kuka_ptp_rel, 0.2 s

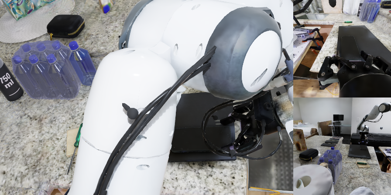R joints -34 37 -11 -111 47 92 21, 416 -174 41, 5 88 -47, 100 -7 -3, 88. Camera -144 -184 789, 69 21 -69, 6 -97 -24

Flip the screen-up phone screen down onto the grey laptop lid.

PTP_REL {A1 0.17, A2 0.00, A3 -0.24, A4 -0.10, A5 0.36, A6 0.03, A7 -0.07}
